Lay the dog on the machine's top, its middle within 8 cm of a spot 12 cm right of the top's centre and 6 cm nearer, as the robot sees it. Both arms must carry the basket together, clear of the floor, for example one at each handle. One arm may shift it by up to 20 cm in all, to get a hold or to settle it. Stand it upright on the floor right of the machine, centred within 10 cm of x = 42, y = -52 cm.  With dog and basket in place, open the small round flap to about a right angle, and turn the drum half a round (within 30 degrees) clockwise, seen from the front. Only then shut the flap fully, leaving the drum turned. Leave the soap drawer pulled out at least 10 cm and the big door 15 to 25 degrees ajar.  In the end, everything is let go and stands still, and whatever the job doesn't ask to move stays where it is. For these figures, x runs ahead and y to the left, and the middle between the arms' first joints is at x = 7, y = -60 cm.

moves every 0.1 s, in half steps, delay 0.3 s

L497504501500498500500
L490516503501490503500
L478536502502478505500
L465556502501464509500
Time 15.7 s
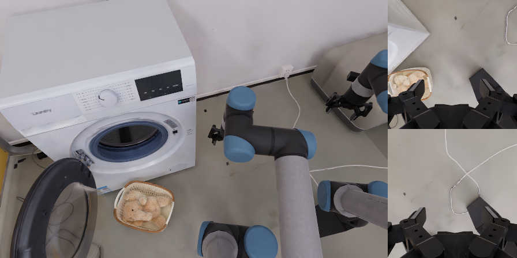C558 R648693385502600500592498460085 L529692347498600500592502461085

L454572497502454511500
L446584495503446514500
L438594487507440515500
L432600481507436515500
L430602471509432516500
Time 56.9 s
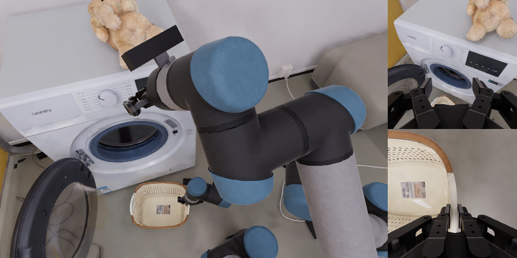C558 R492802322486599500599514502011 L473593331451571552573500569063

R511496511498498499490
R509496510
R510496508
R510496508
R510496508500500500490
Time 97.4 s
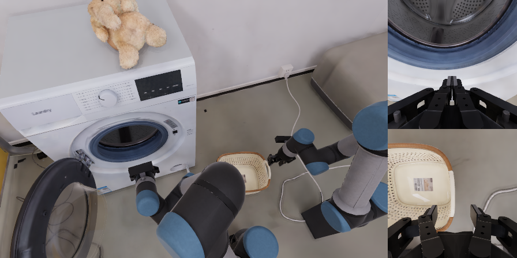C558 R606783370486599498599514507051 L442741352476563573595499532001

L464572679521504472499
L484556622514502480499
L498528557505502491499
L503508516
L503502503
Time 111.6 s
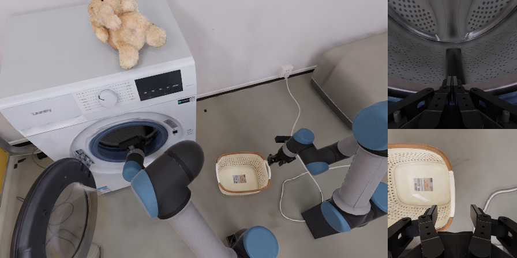C558 R606783370486599499599514507051 L430756394490553584592472528001

L504510495
L501512496
L501510496
L501510498
L503506499
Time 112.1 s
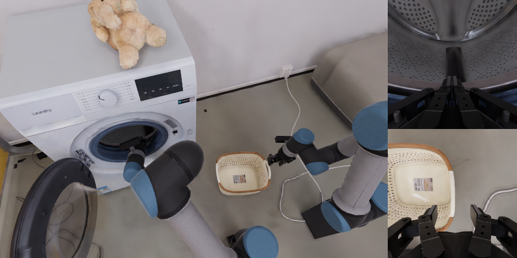C558 R606783370486599499599514507051 L431757393490553584592472528001

L501506498
L501506498
L500504500
L502504501
L500504500
L500504500
L502504501
L503504499
hold
L503504499
L503504499
L503504499
L503506499
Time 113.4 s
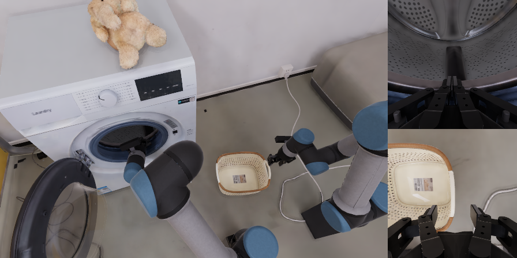C558 R606783370486599499599514507051 L431758393490553584592472528001

L503508497
L500508496499500502499
L498510495499500504499
L492510493495500509499
L488512491494500511499
L480512490492500514499
L476512489494500517499
L473514487490500520499
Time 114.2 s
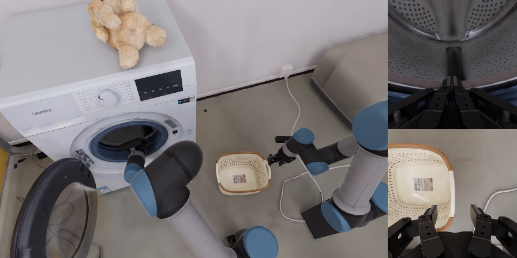C558 R606783370486599499599514507051 L429758393488553584593476528001

L471512485490500522499
L470510484490498522499
L470510484491498522499
L470508484491498522499
L469508486489500524499
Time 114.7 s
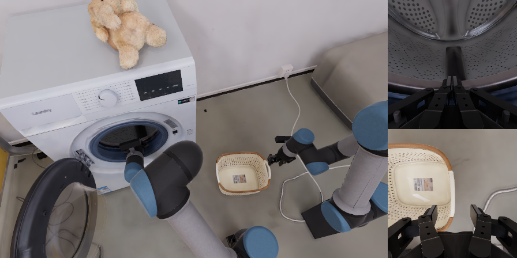C558 R606783370486599499599514507051 L424759391480555581596492528001

L469506486490500522499
L469506486490500522499
L470504484490498522499
L470502484489498524499
L470500484489498524499
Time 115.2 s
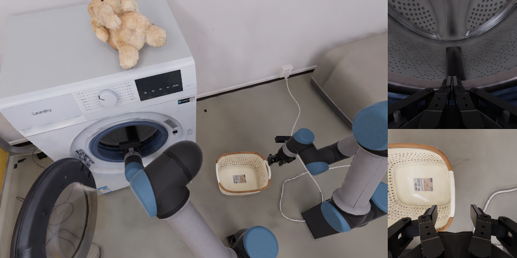C558 R606783370486599499599514507051 L417759389470555578595512528001

L470500484491500522499
L470498484491498522499
L469498486491498522499
L470496484490498522499
L469494486490498522499
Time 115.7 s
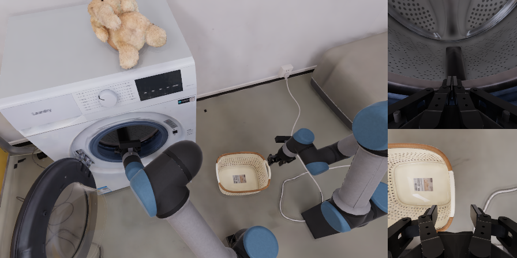C558 R606783370486599499599514507051 L411757387460553575591531527001

L470492484490498522499
L468490484491498524499
L471490485491500524499
L471490485491498524499
L471488485490498522499
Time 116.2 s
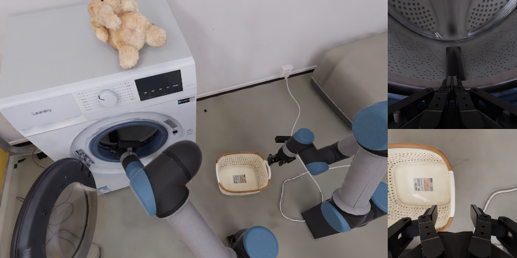C558 R606783370486599499599514507051 L405754385450550571584549525001

L470486484491498522499
L471486485491498522499
L471484485491498524499
L473482486489496524499
L473482486489498524499
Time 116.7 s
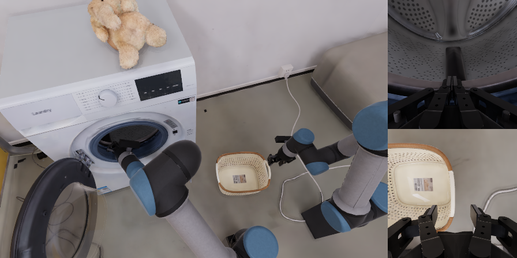C558 R606783370486599499599514507051 L400750383442544569573565521001

L475480486491496522499
L475480486491498522499
L475478486491496522499
L477478487491498524499
L478476485491498524499
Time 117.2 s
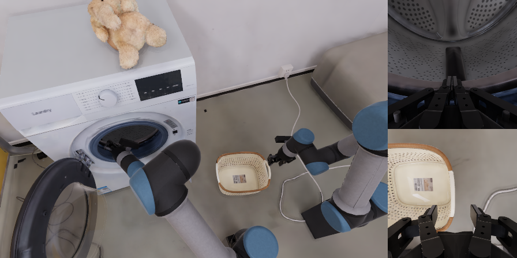C558 R606783370486599499599514507051 L395745382434536566560578517001

L480476486491498524499
L479474488491496524499
L479472488493496525499
L481472488491496522499
L483474487492498521499
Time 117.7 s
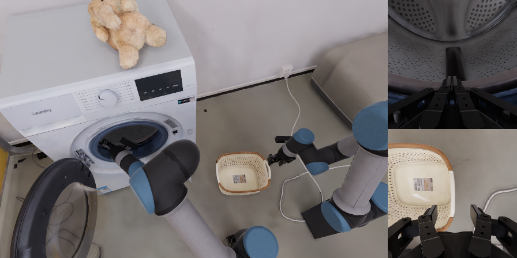C558 R606783370486599499599514507051 L392739381429528564544589511001

L485480488494498517499
L487482489497498514499
L489490489497496507499
L491494490
L492498493
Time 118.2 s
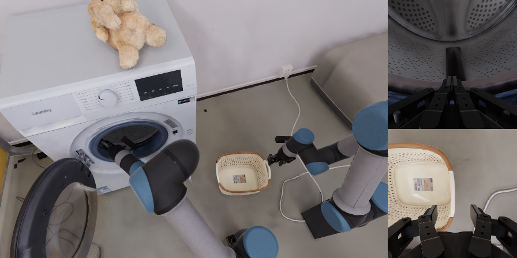C558 R606783370486599499599514507051 L389734380425519563530595506001

L496496494
L497496497
L498496499
L498496499
L500496500
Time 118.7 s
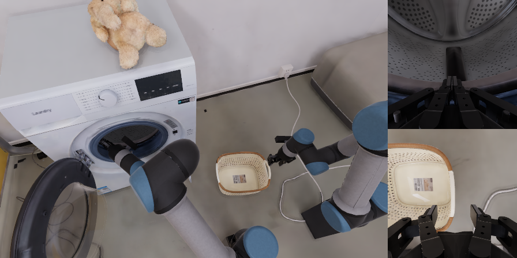C558 R606783370486599499599514507051 L389733380424518562527596505001

L499494502
L501494503
L502492505
L504492506
L504490506
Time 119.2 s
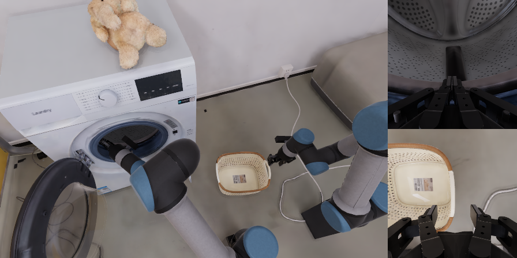C558 R606783370486599499599514507051 L389733380423518562527596505001

L504490506
L503490508
L505490508
L505490508
L504490506
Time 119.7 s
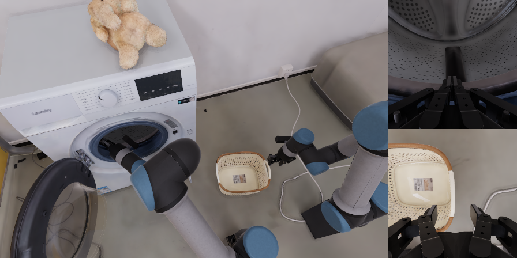C558 R606783370486599499599514507051 L390733381423519561528596505001

L503490503
L501490503
L501490503
L501492503
L501496503
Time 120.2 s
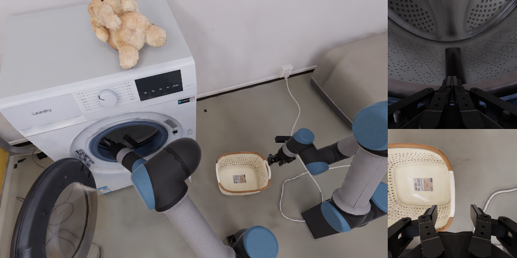C558 R606783370486599499599514507051 L390733381423519561528596505001

hold
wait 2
L503500499501502496499
L512502492504504489499
L523506483509506476499
L541510471512506462499
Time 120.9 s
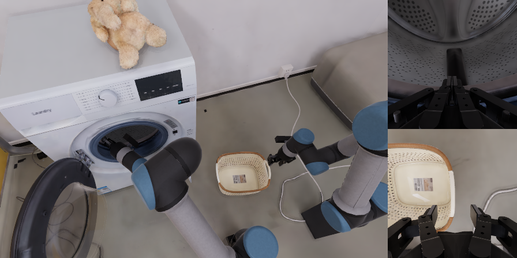C558 R606783370486599499599514507051 L391732382423518562527596506001

L556514459515506448499
L573516449517504438499
L587520439519502428499
L602522429518498424499
L613524423518494419499
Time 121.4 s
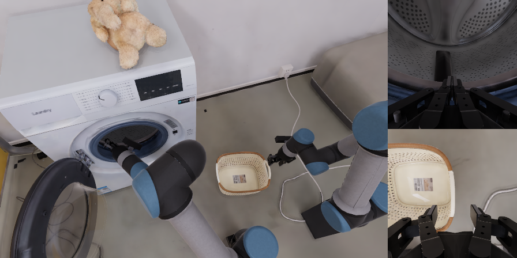C558 R606783370486599499599514507051 L399734377433532567552585512001

L620524421517490421499
L622522422515488422499
L615518428512488430499
L601514438508488439499
L579510451506490455499
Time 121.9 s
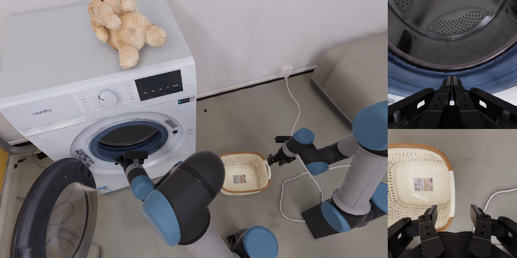C558 R606783370486599499599514507051 L424739362458555572590538523001

L549506467504492472499
L522504483502496488499
L505502493
L500502496
L500502496
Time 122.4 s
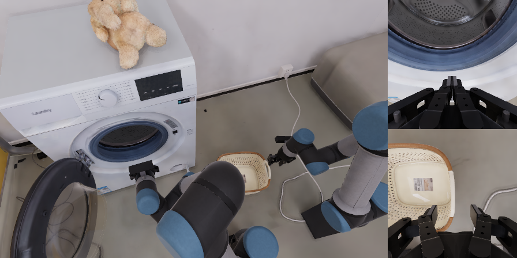C558 R606783370486599499599514507051 L442741351475564573595501532001

L500502496
L499502497
hold
L507512505498502499499
L526542523497504497499
L556584545493508495499
L588624561491512495499
L619650564487516495499
L643662558485518494499
L659660543484518496499
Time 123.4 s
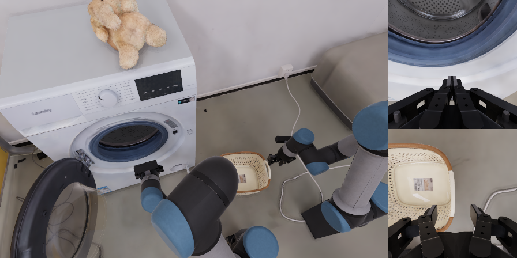C558 R606783370486599499599514507051 L448750355479566572596499529001

L663650521484518496499
L656634499485518499499
L639612484485518499499
L616586476489516500499
L586560475491512501499
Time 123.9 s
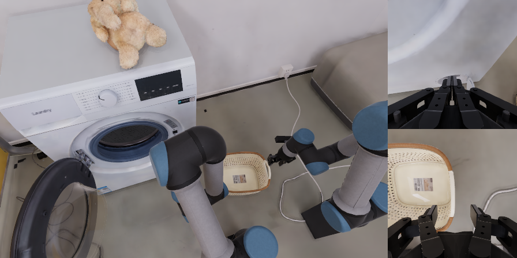C558 R606783370486599499599514507051 L481784365490574566599499516001

L555536480495508502499
L525516490
L508504497
hold
hold
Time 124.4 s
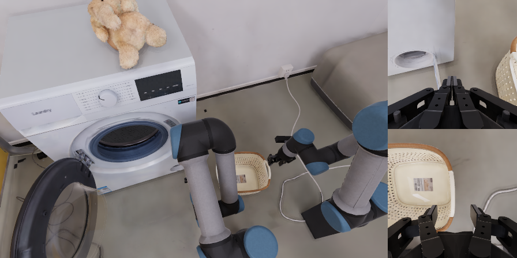C558 R606783370486599499599514507051 L502800360496578562600500506001

hold
L500508500
L500516500
L497526501
L497532503
L497530503
L497530503
L496530500
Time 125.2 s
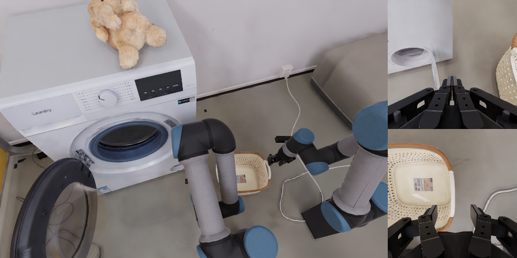C558 R606783370486599499599514507051 L502803360496579562600500506001

L495528502
L496528500
L495530502
L496530500
L495530502
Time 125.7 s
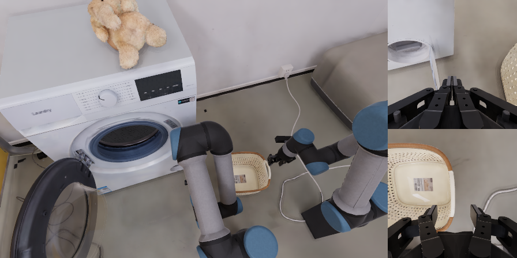C558 R606783370486599499599514507051 L501809361496579561600500506001

L495530502
L495526502
L490522503
L487520501
L477518498
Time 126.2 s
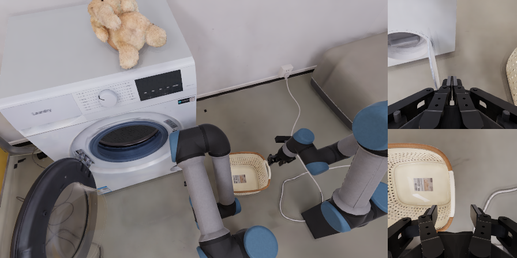C558 R606783370486599499599514507051 L500816361496579561600500506001

L475512493
L470506489
L469502491
L468500494
L467498498
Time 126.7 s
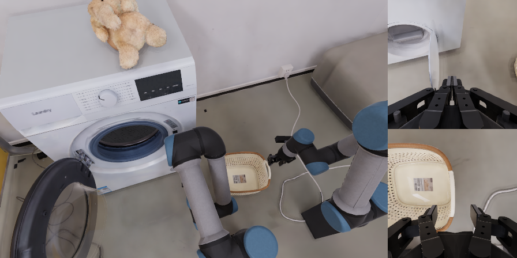C558 R606783370486599499599514507051 L497819360496579561600500506001

L466498500
L465498502
L466500504
L466500506
L467500509
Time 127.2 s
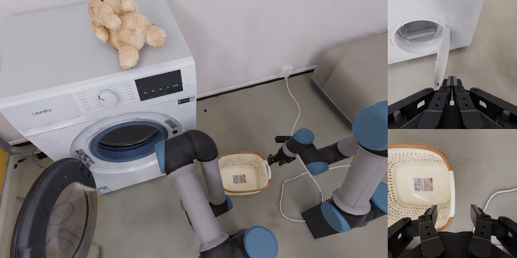C558 R606783370486599499599514507051 L490820359496579561600500506001

L466500511
L467502513
L467502513
L470502517
L470502518
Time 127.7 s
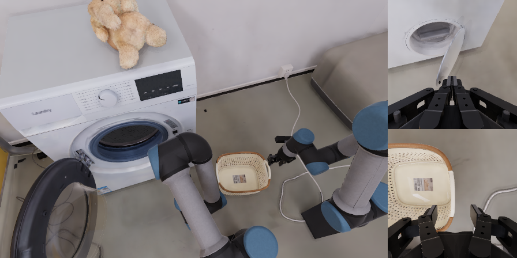C558 R606783370486599499599514507051 L483820360496579561600500506001

L471502521
L471502521
L474500522
L474500524
L474500524
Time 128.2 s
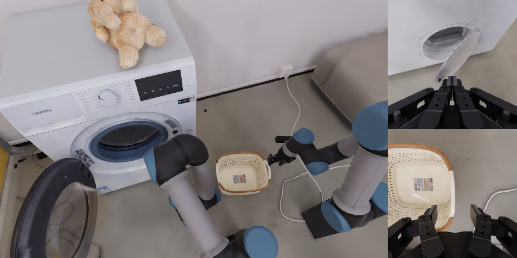C558 R606783370486599499599514507051 L476821363496579561600500506001

L474500524
L478496524
L481494523
L487492518
L492492514
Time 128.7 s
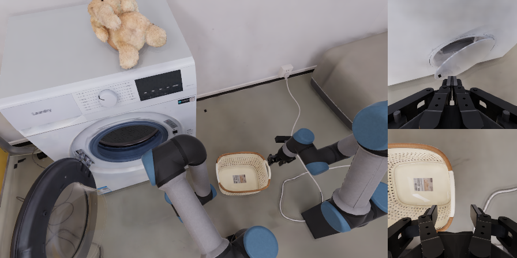C558 R606783370486599499599514507051 L471822368496579561600500506001

L496490511
L498490512
L497490514
L499490515
L498494510
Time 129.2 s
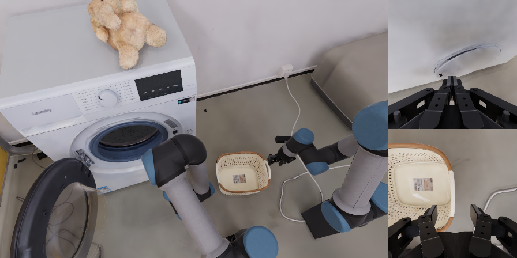C558 R606783370486599499599514507051 L469821371496579561600500506001

L498496506
L498498506
L498498506
L500492500
L503486493
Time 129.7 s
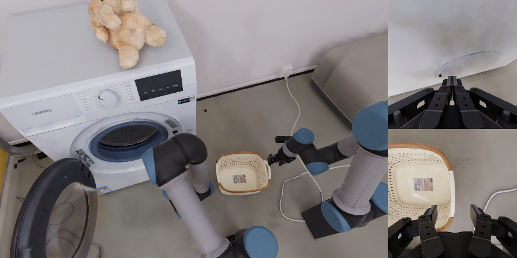C558 R606783370486599499599514507051 L469820372496579561600500506001

L506480485
L505478481
L505480482
L505478482
L505478481
L503478480
L500486489
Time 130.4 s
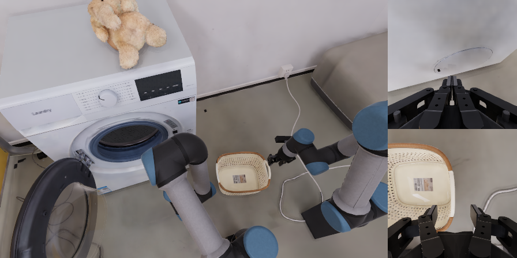C558 R606783370486599499599514507051 L471816369496579561600500506001

L499492497
L499496502
hold
L497498501
hold
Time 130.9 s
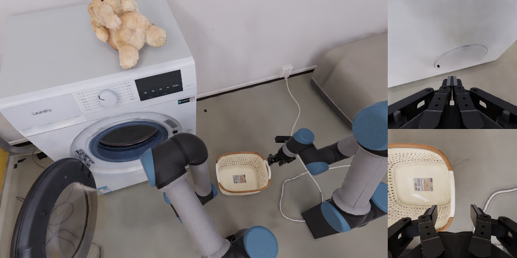C558 R606783370486599499599514507051 L471813366496579561600500506001

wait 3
L497494501
L489480502501496498499
L476460502501494498499
L464438499501492496499
L455416494503490497499
L447396486503488497499
L443380476503486497499
L441366465504484495499
L443352453504482495499
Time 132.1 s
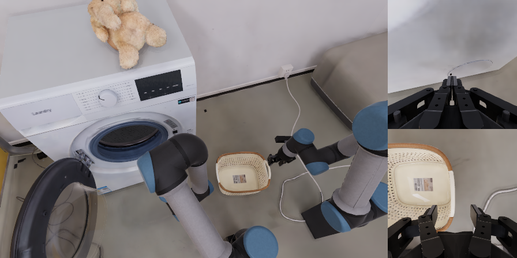C558 R606783370486599499599514507051 L465801366494578563599499511001

L446342439506482496499
L456336425506480496499
L468334411507480494499
L483334399507478494499
L497338390508480495499
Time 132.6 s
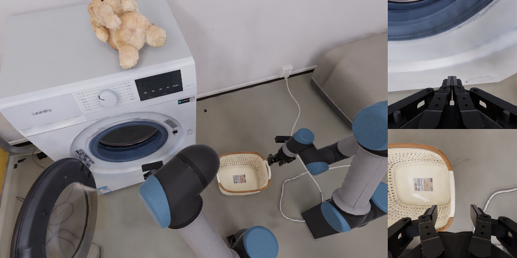C558 R606783370486599499599514507051 L452768356488576564597495524001

L512348383508478497499
L527360378506478496499
L542372377506478496499
L554386381508480497499
L564402387508480497499
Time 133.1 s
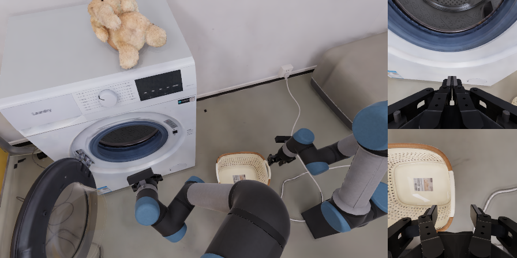C558 R606783370486599499599514507051 L450731333480572566592490539001

L570420394508480497499
L575434404506482496499
L573448414505484498499
L571460426505486498499
L565472437505486498499
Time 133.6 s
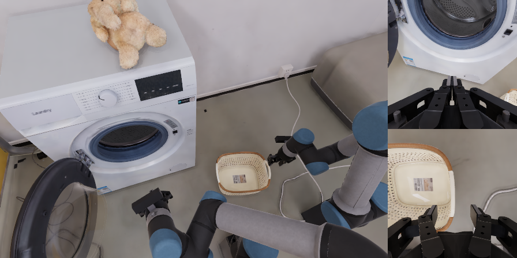C558 R606783370486599499599514507051 L463707307471569566584485552001

L557480451505488498499
L548488463503490497499
L536494473501494498499
L522500483
L509502493
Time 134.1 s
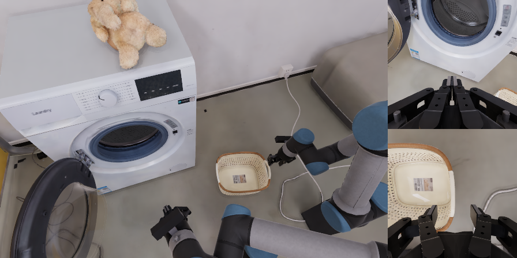C558 R606783370486599499599514507051 L477699293465567566578482560001

L503504497
L503504499
L501506498
L500506500
L500504500
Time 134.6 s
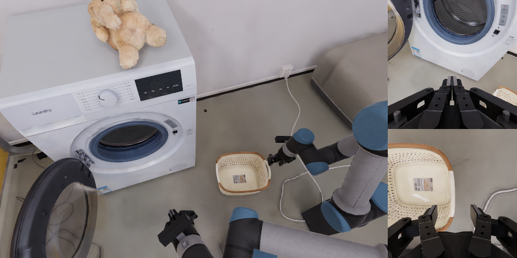C558 R606783370486599499599514507051 L481698290464567565577482561001

hold
L496498500501498498499
L482488502499496497499
L465472502498494495499
L444454502494492493499
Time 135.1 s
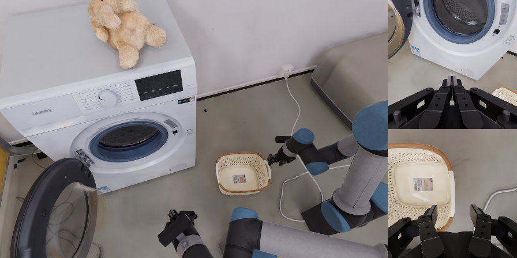C558 R606783370486599499599514507051 L481698290464567565577482561001

L423440505493488491499
L405430507491486490499
L391424510492484488499
L378420512490482488499
L367420514488480487499
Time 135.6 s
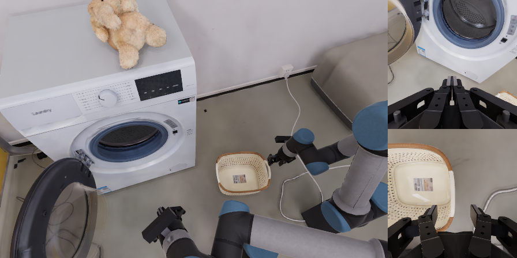C558 R606783370486599499599514507051 L470690290463571560572480567001

L357422516486478486499
L350426518484478485499
L345430520484476485499
L342438521484478485499
L341448523483476487499
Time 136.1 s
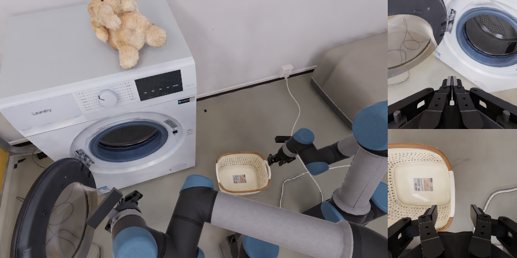C558 R606783370486599499599514507051 L438670293463580546557481580001

L346458523483478489499
L354468524484478492499
L362478525484478492499
L371488524484480492499
L383494522486480492499
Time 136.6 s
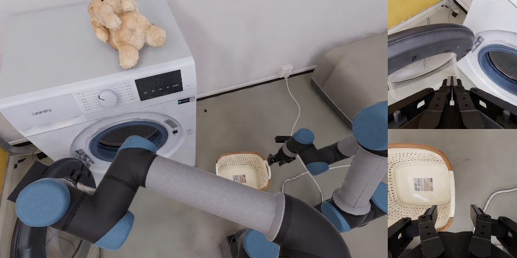C558 R606783370486599499599514507051 L406659297464588530541486590001

L396500520487484495499
L409504519489484496499
L425508517489488496499
L442510512491490496499
L457508512493492497499
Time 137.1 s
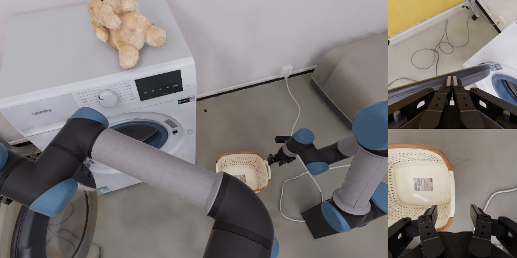C558 R606783370486599499599514507051 L379657301465593514526495596001

L473506509496496499499
L487502506
L497502503
hold
hold
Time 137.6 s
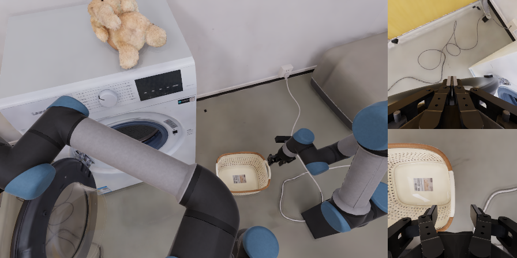C558 R606783370486599499599514507051 L368659303467594507520500598001

hold
L499510502
L501516503
L502526501
L504528501
L504526501
L504524501
